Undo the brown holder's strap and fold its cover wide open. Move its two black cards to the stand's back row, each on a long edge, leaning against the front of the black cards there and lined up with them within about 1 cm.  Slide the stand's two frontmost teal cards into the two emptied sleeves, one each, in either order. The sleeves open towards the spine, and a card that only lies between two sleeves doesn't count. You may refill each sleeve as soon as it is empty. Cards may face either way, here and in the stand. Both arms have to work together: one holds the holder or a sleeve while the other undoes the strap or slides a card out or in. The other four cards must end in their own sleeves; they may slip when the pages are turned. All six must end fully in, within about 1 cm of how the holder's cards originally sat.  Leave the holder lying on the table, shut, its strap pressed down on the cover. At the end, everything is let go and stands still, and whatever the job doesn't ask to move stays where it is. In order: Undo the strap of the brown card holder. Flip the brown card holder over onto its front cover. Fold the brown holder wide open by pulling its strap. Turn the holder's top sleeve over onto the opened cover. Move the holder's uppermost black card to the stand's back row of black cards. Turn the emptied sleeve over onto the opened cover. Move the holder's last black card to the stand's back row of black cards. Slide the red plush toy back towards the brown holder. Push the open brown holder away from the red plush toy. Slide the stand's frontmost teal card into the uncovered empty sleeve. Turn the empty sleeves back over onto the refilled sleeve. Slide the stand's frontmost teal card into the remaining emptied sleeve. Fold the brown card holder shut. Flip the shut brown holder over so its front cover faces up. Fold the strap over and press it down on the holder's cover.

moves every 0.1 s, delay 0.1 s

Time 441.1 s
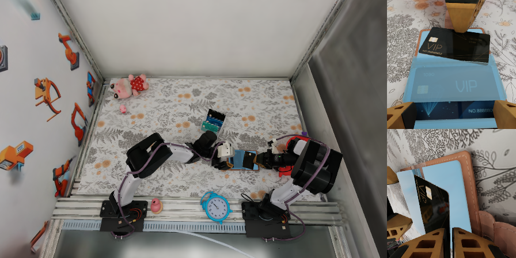C561 R568736332428567519563574478004 L542735334587549496495499400065

R502501501
R502501501500500500507
R502501501
R502501501
hold
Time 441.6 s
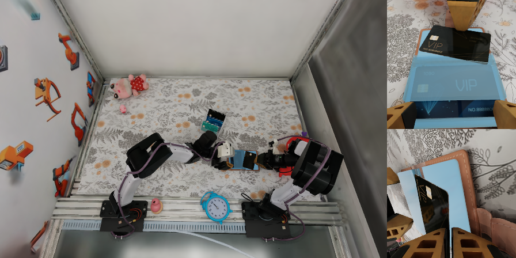C561 R568736331428567520563574477003 L542735334587549496495499400065

hold
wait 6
R504500499500502500500
R506500498500504500500
R508500496500506500500
R508501495500506499500
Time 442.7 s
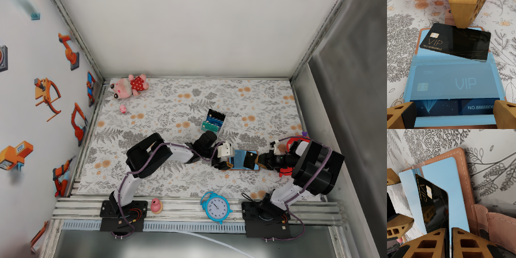C561 R571736331429567522562574474003 L542735334587550496495499400065

R504499495501505500500
R499497494501505502507
R495496495501503503500
R492495496502502503500
R500500500500500500500
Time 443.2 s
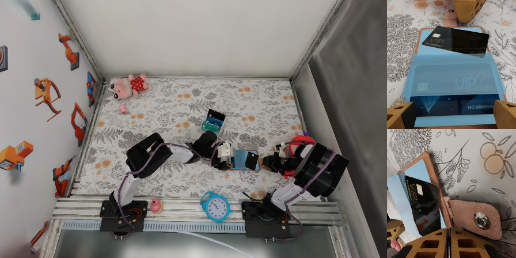C561 R575738330432569526562572469000 L542735334587550496495499400065

hold
hold
R496498502
R496498502
R499499501500500501500
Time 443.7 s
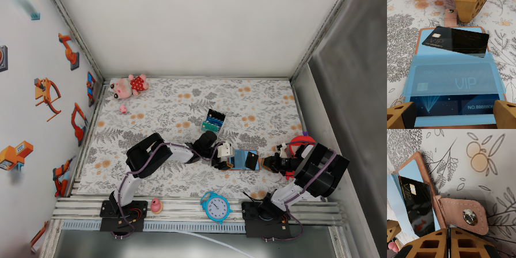C561 R576738329434571525563570468000 L542735334587550496495499400065

R500500500
hold
R497499500
R495498500
R495498501
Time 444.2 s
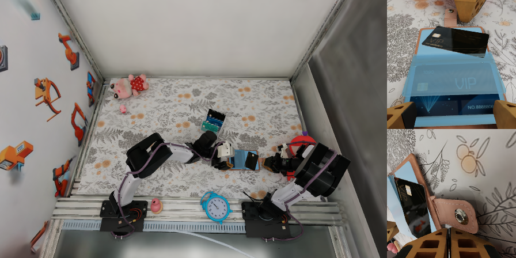C561 R577739329435572525564570467000 L542735334587550496495499400065

R495498501
R495498501
R495498501
R495498501
R495498501
R496498501
R497498501
R497498500
R497498501
R497498501
R497498501
R497498501
R497498501
R497498501
R497498500
R498498500
R498499499
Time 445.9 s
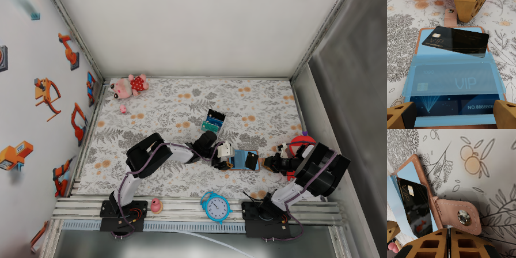C561 R577738329434571526563571468000 L542735334587550496495499400065

R498499499
R498499499
R498499499
R498499499
R498500499
R498500499
R499500499
hold
R499497500 L498501500
R498495501 L497502500
R495492502 L493502500
R493490502 L489502499
R490488503500501500514 L483502499
R488486504500502499507 L480502500
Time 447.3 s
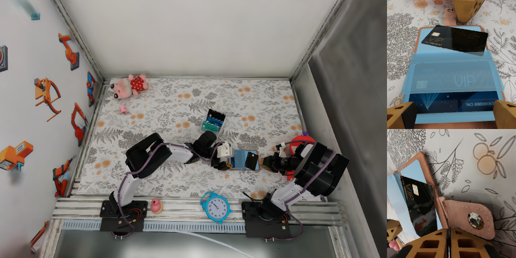C561 R575737330433570524563571469005 L540735334586550496495500400065

R484485504503498499506 L478501500
R481485502504494499500 L482491503501500496500
R480487499503495500500 L483491503501500496500
R482489498 L486490503501500496500
R485490497 L489490503501500495500
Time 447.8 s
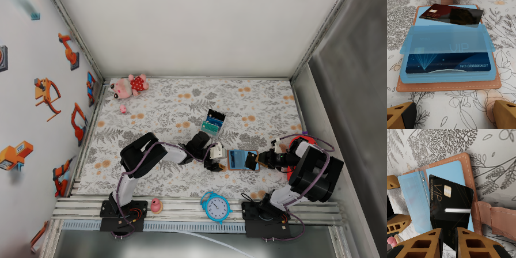C561 R569733332433570523567571478010 L532738333585553495495498400065

R489493496 L493490503501501495500
R492496496498503500500 L494490503501501495500
R493497496498503500500 L493490503502501495500
R493497496 L492490503502500496500
R495498497 L494490503502500496500
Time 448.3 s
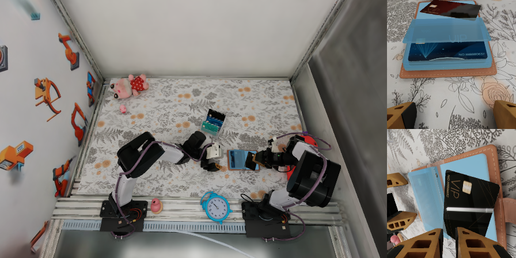C561 R565731332432570522566571477010 L528738333585553495495498400065

R494498498 L496490504502500495500
R493497498 L497490504502500495500
R494497499 L498490504501500495500
R497498501 L499490504501500495500
L500490504501500496500
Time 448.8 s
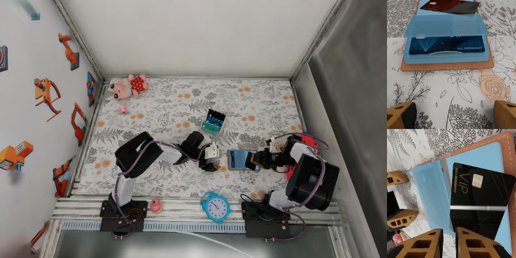C561 R563730331432570521566571476010 L527738333585553495495498400065

L500490504502500496500
L500490504502500496500
L500490504502500496500
L500490504501500496500
R501499502 L500490504501500496500
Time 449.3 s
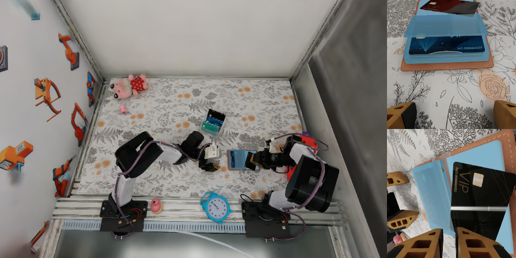C561 R563730331433570522566571475010 L527738333585553494495498400065

L501490504502500496500
L501490504502500496500
L501490504502500496500
L502490504502500496500
L502490504502500496500
L502490504502500496500
R500500500502493497508 L502487504502500495500
R501500500503486493508 L503484505503500495500
R501500500504479489511 L504482505503500494500
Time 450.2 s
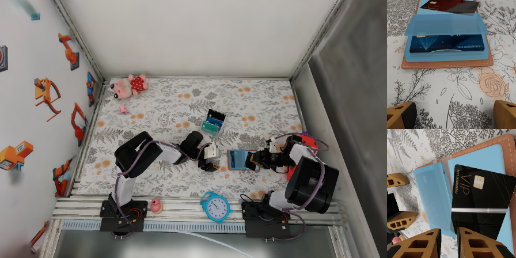C561 R562730331433571522567571479017 L526738333585553494495497400065

R504500501504476486507 L505480505504500494500
R506503498502475485511 L508478500504500494500
R507505494501475484508 L512477495503500495500
R507506493500475484511 L516476491503500495500
R508505493501475483508 L519475489503500495500
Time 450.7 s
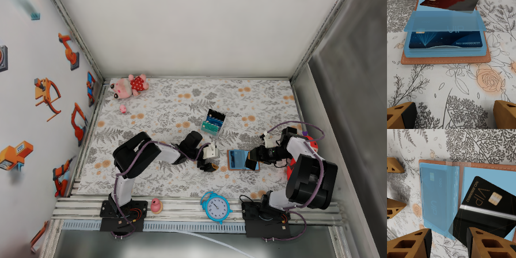C561 R562728334439579511579560506034 L525738332584555494496496400065

R509505494500474483511 L521473487503500495500
R510505494500474483508 L522472487503500495500
R510505494500474483511 L523473491504499493500
R511505494500474483508 L525473495504499492500
R511505494501474482511 L527474497505499491500
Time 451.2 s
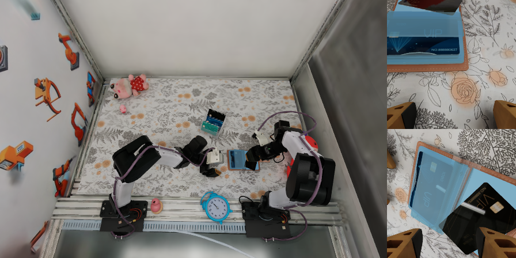C561 R561728334452588500582546534051 L528737325581558493495494400065

R512504496501475482508 L528474497505499491500
R512504496501475482511 L531474496505500490500
R513502497501475482508 L532474496505500490500
R513502498501474482511 L529474501505500490500
R514501498501474481508 L526474506505499490500
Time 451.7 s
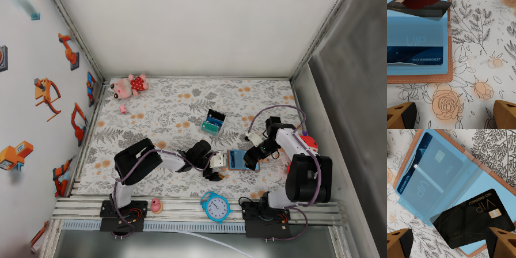C561 R561729334468594493574530560068 L531737320580559492495493400065

R514501499502474481511 L523474510505499489500
R515501499502475481508 L523474510505499489500
R515500500502475481511 L523474509505500489500
R515498501503475481508 L523474509506500489500
R515497503504475480511 L523474509506500489500
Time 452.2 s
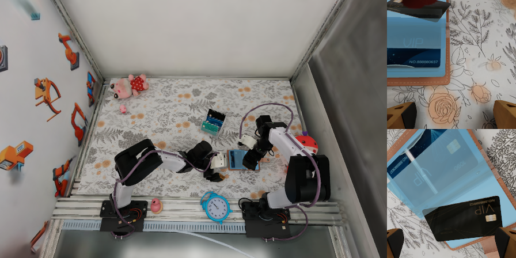C561 R561729333486599491557516581085 L531737320580559493496493400065

R515496504504475480508 L523474509506500489500
R514498504504481484500 L523475509506500489500
R513501505503488488500 L523474509506500489500
R513502505502494491500 L523474509506500489500
R510505505502496493500 L523475509506500489500
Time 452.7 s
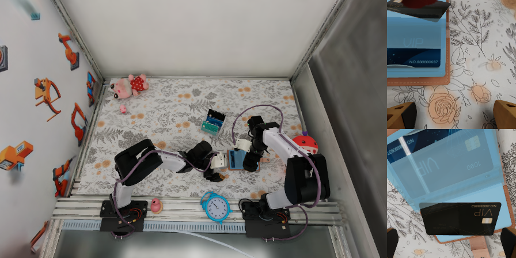C561 R562730333498600492541508591092 L531737320580559493496493400065

R509508503501497493500 L523474509506500489500
R508509502501497493500 L523474509506500489500
R508508502500497494500 L523475509506500489500
R509506502500498494500 L523474509506500489500
R509504502499498494500 L523474509506500489500
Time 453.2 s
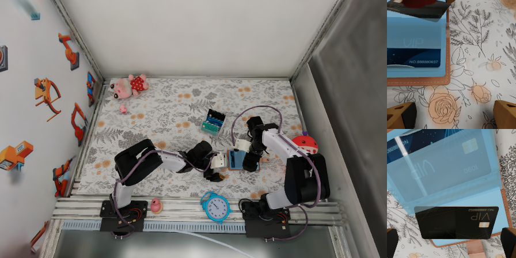C561 R561731334499600494540506591092 L531737320580559493496493400065

R510505500499498494500 L523474509506500489500
R510504500499498494500 L523474509506500489500
R510504500499498494500 L523474509506500489500
R510504500499498494500 L520477508505501489500
R510504500499498494500 L515482506505501491500
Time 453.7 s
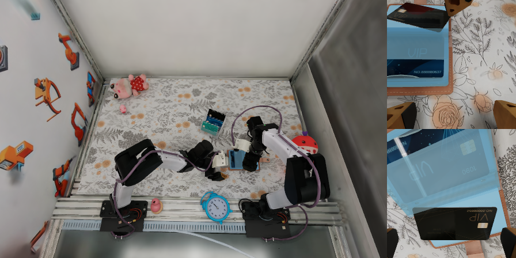C561 R561731334498600494540506592092 L535734322582557494496495400065

R510504500499498494500 L510487505504500493500
R510504500499498494500 L509489504503501494500
R510504500499498493500 L509489503503501494500
R509504500498499494500 L509490503503501494500
R506504500498499496500 L508490503503501494500
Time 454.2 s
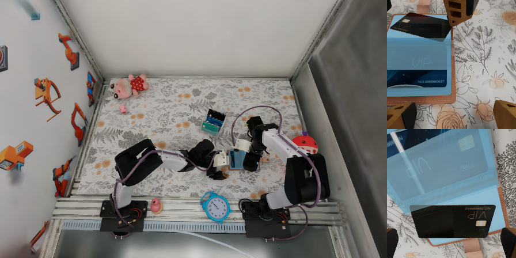C561 R563731334501600495539504592092 L535734322583556494496495400065

R505503499498499497500 L508490503503501494500
R504502500499499497500 L508490503503501494500
R504502500499499497500 L508490503503501494500
R504502500 L508490503503501494500
R504502500 L508490503503501494500
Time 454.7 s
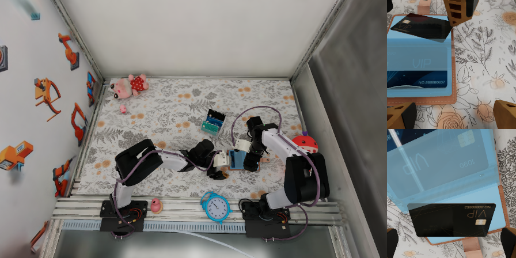C561 R563732334502600494539505592092 L536733322583555495496496400066

R503502499 L506492502502501495500
R503502499 L504493501501501497500
R503502500 L503495500
R503502500 L502497499
R503502499 L502497499
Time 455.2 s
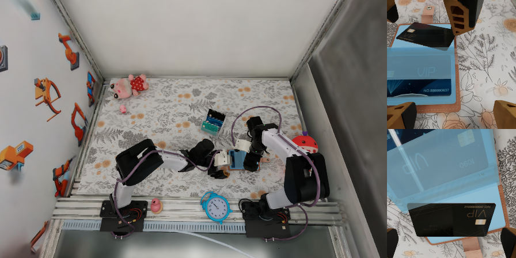C561 R563732334502600494539505592092 L537732323585553496496498400065

R503502499 L501498498
R503502499 L501498499
R503502500 L501498499
R503502499 L501498498
R503502499 L501498498
R502502499 L501498498
R502502499 L501498499
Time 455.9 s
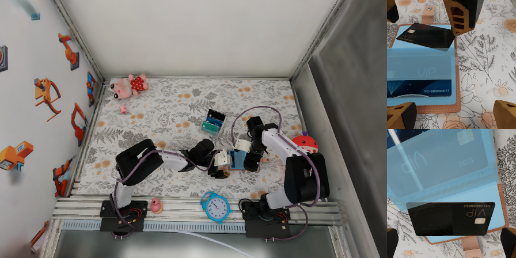C561 R563732334503600494539504592092 L537732323585553496496498400065

R502502499 L501498499
R502502499 L501498498
R502504499 L507499500
R502506499 L512500501
R501507500 L510505500500501500500
R501506500 L504510498499501501500
R501505501500500500500 L499512498499501502500
R501504501 L499511498499500502500
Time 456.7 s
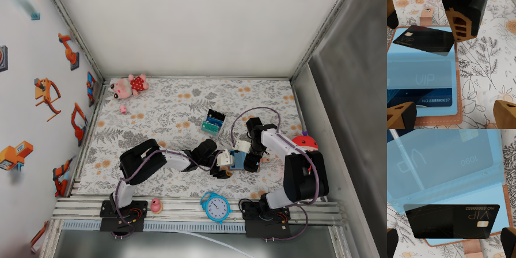C561 R564734334504600493538505592092 L540734323584553495495497400066

R501504501 L499509499
R501505501 L499507499499500502500
R501505501500501500500 L498509499
R501505500 L498509499
R501503500 L498509499
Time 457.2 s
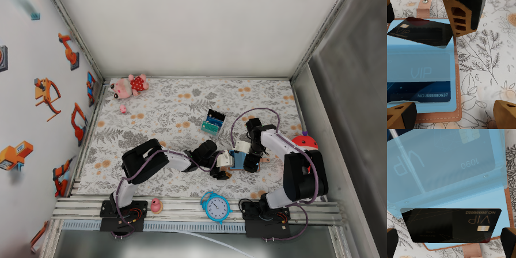C561 R564735334504600493538505592092 L540736323584554495495497400065

R501502501 L497509498
R501501501 L497509498498500503500
L497509498498500503500
L497509498498500503500
L497509498498500503500
L496509498498500503500
L496509498498500503500
L496509498498500503500
L496509498498500503500
L496509498498500503500
L496509498498500503500
L496508498498500503500
L496508497498500503500
L496508497498500503500
R500501500 L498506498499500502500
R500502501 L499503500499500501500
R501503501 L501501500500500500500
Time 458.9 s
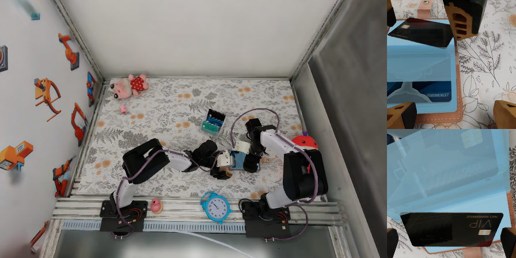C561 R564736334504600493538505592092 L540736323585553495495497400065

R501505500 L500501500
R501507500
R501506499
R501504499
R500502501
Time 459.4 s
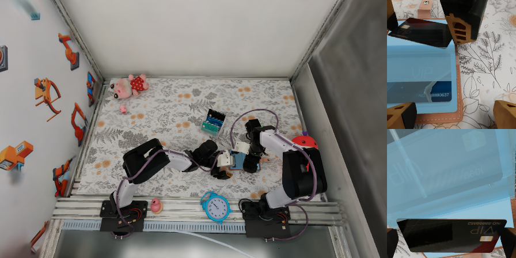C561 R564737334504600493538505592092 L540736323585553495495497400065

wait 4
R500501501500500500495
R500501501500500500495
R500501501500500500492
R499501501501500500492
R499500501500500500492
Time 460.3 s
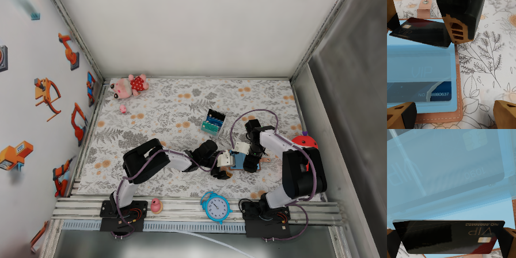C561 R564738334505600493538505592085 L540736323584553495495497400065

R499500500500500500492
R499500500500500500495
R499500500500500501495
R499500500500500501506
hold
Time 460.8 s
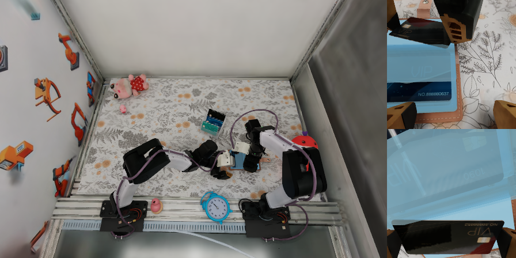C561 R564738334505600493538505592085 L540736323584553495495497400065

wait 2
R503500501
R506499501
R507499501
R508498501500501500500
R508498499
R509498499
R507498498
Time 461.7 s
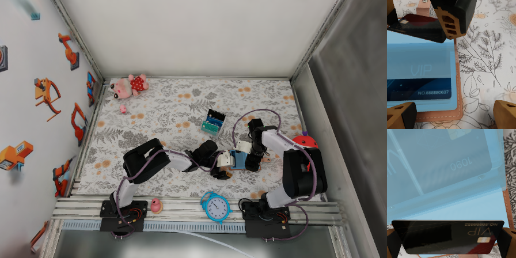C561 R567738336504600494539504592085 L540736323584553494495497400065

R505498497
R502498497
R502498496
R502498496
R502498496
R501498496
R501498496
R501498496
R501498496
R501498496
R501498497
R501498496
R501498497
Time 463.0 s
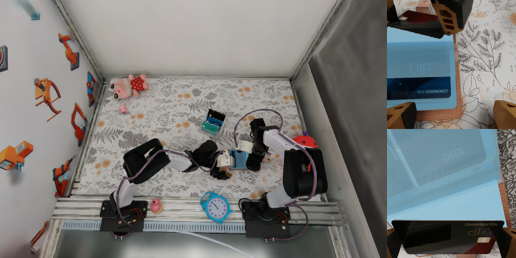C561 R568738336504600494539504592085 L540737323584554494495497400065

R501498497
R501498496
R500492496501500500500 L501493501501500498500
R500487495502500500500 L502488502502500497500
R499476499501507500500 L503483502502500496500
R497468504500514500500 L505477503503500495500
R495462510500520500500 L497473503503500496500
R494459514500524500500 L490470502502500496500
R487469512504524502500 L483468503502500497500
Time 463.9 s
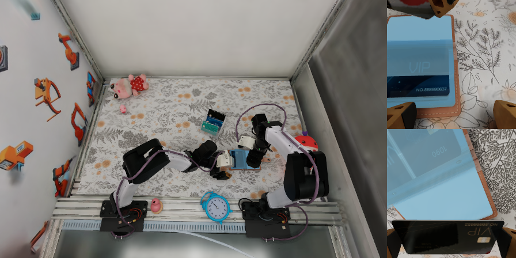C561 R568728339504600496551501586085 L538735322584554494495497400065

R479479511507524503500 L481469502502500497500
R476488510510522504500 L472472507501500496500
R472487514513520505500 L465474510501500495500
R475485518515518505500 L464475511502501495500
R475485521516517506500 L465473510503502494500
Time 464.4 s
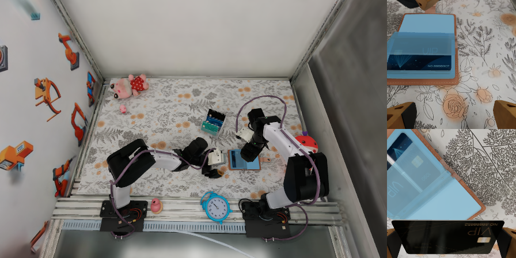C561 R562724342503600503571496571085 L526730325584554497500495400065

R475486522517517506500 L465471508504503493500
R476487521517516505500 L466473506504503493500
R475486522518516505500 L465474507504503494500
R476486523518516505500 L464475506503503494500
R478486524518516504500 L465476505503504494500
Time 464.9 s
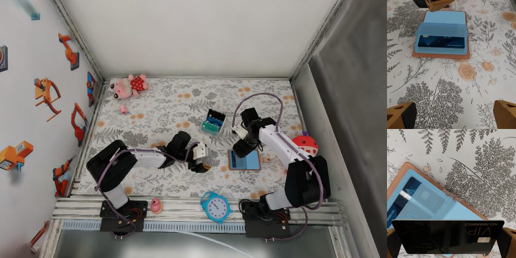C561 R555722346500599515581491557085 L512724330586551500503495400065

R479485524519517504500 L467481511503503494500
R478484525520517505500 L469485518503503493500
R479483524520516505500 L472489519503503494500
R479481526520517505500 L472490521503503493500
R478481527521518505500 L473491521503503493500
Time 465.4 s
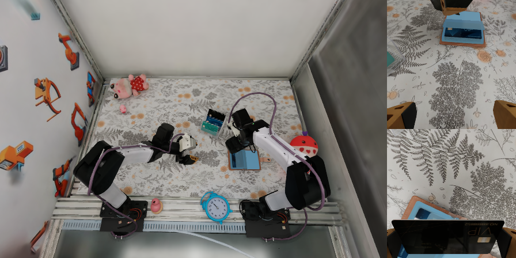C561 R549721351503596528590485542085 L498721340588547505508496400065

R479481526520517505500 L475491520503503493500
R478481527521517505500 L475492523503503493500
R477481528521518505500 L475491525503503493500
R478482527520517505500 L477489527504503493500
R476483529520517505500 L483491532504504492500
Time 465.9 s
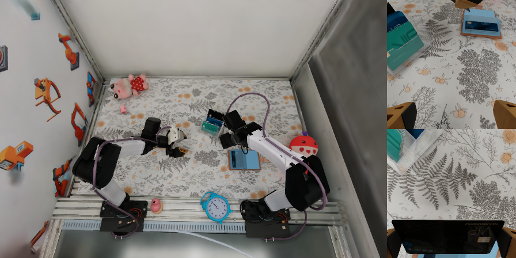C561 R542718356507591542595481524085 L486721351590543509513495401065

R475481531521518506500 L489494535504505492500
R475479531521517506500 L493496533504506492500
R474475532522517507500 L492496534504505491500
R473474532523518507500 L492495536504505491500
R474475530522517507500 L492495535504505491500
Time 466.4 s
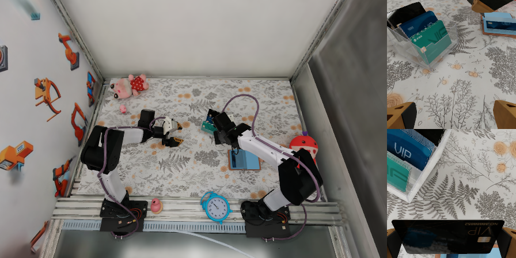C561 R537717361515584552598480505085 L482724365592537509512495401065

R474476529522517507500 L492495536503505491500
R475476528522518507500 L491496535503505491500
R475475528522517507500 L491496534502504491500
R480477523518513507500 L493496520502504493500
R479477522519513507500 L497493508501504494500
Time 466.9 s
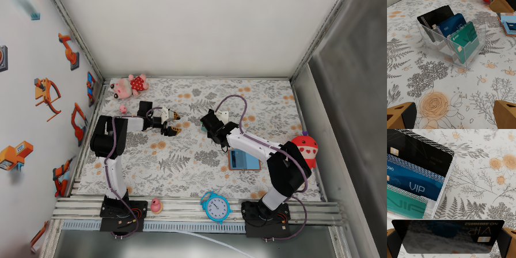C561 R530715367522576561597482487085 L479726380595531510511497401065

R478477522520514506500 L500492500501504495500
R474478523520514506500 L500492500502503496500
R479480519517511506500 L500492501502503496500
R484480517516511506500 L500493501502503496500
R485480515515510505500 L500493501502503496500
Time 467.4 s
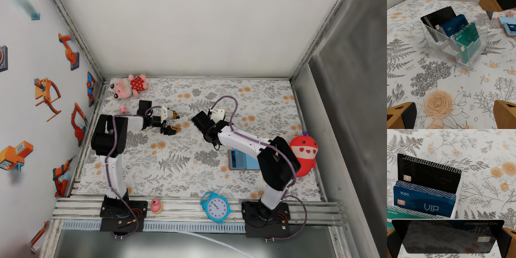C561 R526713371528569566595487473085 L479726380595530509510496401065

R483480515515509505500 L499493501502503496500
R483483513514508504500 L499493502502503496500
R485484511513508503500 L499493502502503497500
R485484511513508503500 L499493502502503497500
R486484510512508503500 L499493502502503497500
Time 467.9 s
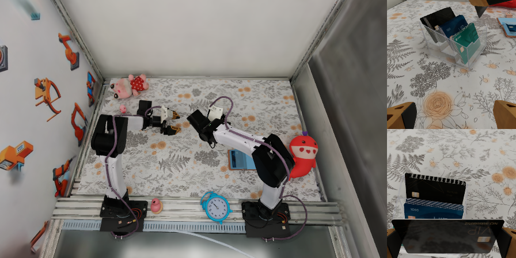C561 R523711375532564570593492464085 L479725380595530508510496401065

R489485507510506502500 L499493502502502497500
R491487505508504501500 L499493502502502496500
R493488503507503500500 L499493502502502496500
R492489503507502500500 L499493502502502497500
R491489503507502501500 L499493502502502497500
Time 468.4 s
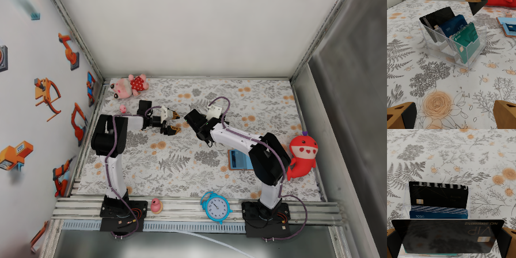C561 R523710376535562571592494461085 L479726380595530508510496401065

R491489504507501501500 L499493503502502496500
R491489504506501501500 L499493503502502496500
R491489504506501501500 L500493502502502496500
R491489504506501501500 L500493502502502497500
R491489504506501501500 L499493502502502497500
R491489504506501501500 L499493502502502496500
R492491503506501501500 L499493502502502496500
R495494502504501500500 L499493502502502497500
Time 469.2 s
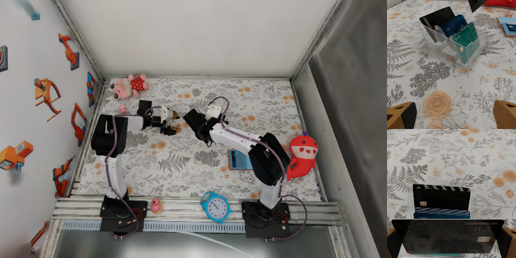C561 R521708376534560572592495460085 L479726380595530508510496401065

R498497502503501500500 L499493502502502497500
R499498503 L499493502502502496500
R499498502 L499493502502502496500
R498498502 L499493502502502496500
R498498502 L499493502502502497500
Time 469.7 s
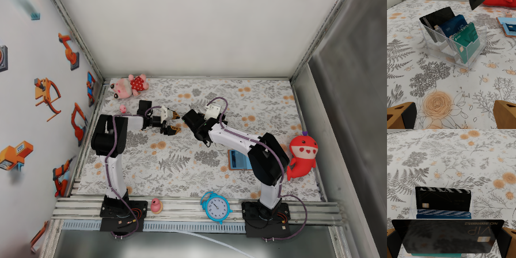C561 R521708376535559573591495460085 L479726380595530508510496401065

R498498502 L499493502502502497500
R498498502 L499493502502502497500
R498498502 L499493502502502496500
R498498502 L499493502502502496500
R498499502 L499493503502502497500
R498499501 L499494503502502497500
R498499501 L499494503502502497500
L499494503502502497500
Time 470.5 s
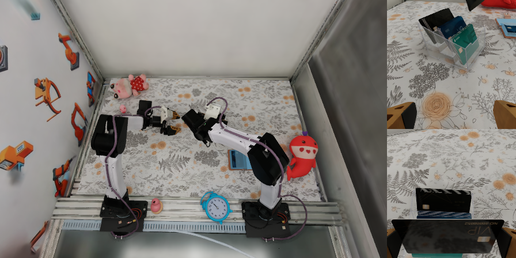C561 R521708377536558573591495459085 L479725379595529507509496400065

L499494504502501498500
L499495504502501498500
L499495504502501498500
R502504514500502501500 L499495504502501498500
R506507526500503501500 L499495504502501498500
R508509533500504500500 L499495504502501498500
R511508526499504500500 L499495503502501498500
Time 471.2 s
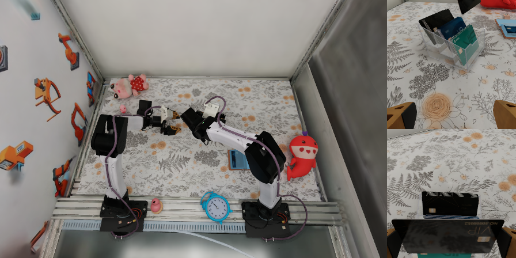C561 R520709382536557573590497457085 L479724380596529507509496400065

R512507521 L499497502
R510506517
R510506517
R510508517
R508507514
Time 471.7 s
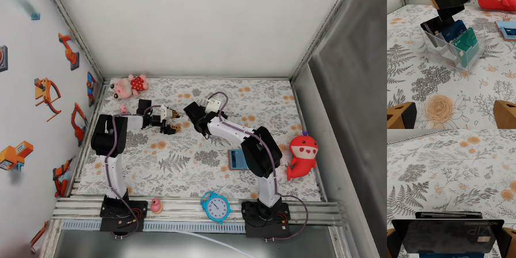C561 R524711388540556573589497454085 L479724380596528507508497400065

R505508512498497501500
R504509510498497501500
R504511509497497501500
R505514508496498500500
R505515506495498500500
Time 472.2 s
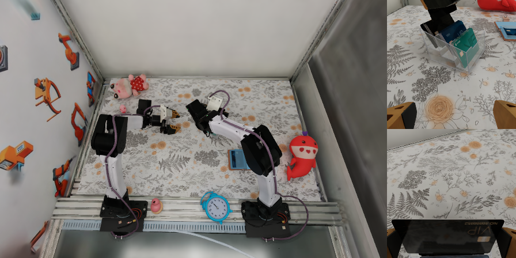C561 R524712391539555574589498454085 L479724380596527507508497400065

R505513504496498500500
R504509503496498501500
R503507503497498501500
R504507502496498501500
R504507502496498501500
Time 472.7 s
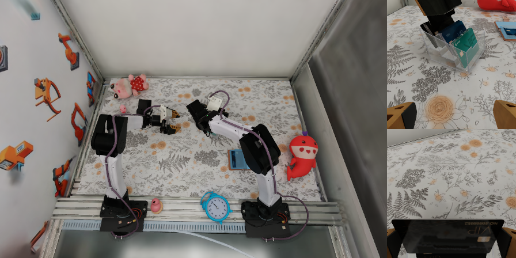C561 R524713392539555574589497454085 L479724380596527507508497400066

R504507502496498501500
R504507502496498501500
R504507502496498501500
R505507502496498501500
R505507502496498501500
R504506501497498500500
R502506500497498500500
R502506499497498500500
R502506499497498500500
